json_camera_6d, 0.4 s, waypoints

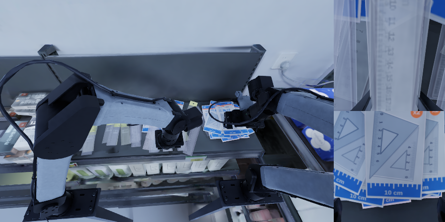R 292 56 605, -4 37 93, 100 -3 6, 94. L 1 140 600, -9 49 86, 99 -4 13, 40. Camera 573, 3 -64 -77
{"right": {"position": [0.292, 0.056, 0.605], "rotation": [-0.046, -0.930, 0.364, 0.998, -0.027, 0.057], "gripper": 0.094}, "left": {"position": [0.001, 0.140, 0.600], "rotation": [-0.103, -0.868, 0.485, 0.991, -0.045, 0.130], "gripper": 0.040}}

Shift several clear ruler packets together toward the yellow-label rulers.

{"right": {"position": [0.292, 0.056, 0.605], "rotation": [-0.046, -0.930, 0.364, 0.998, -0.027, 0.057], "gripper": 0.094}, "left": {"position": [-0.003, 0.111, 0.556], "rotation": [-0.110, -0.873, 0.475, 0.992, -0.068, 0.105], "gripper": 0.029}}
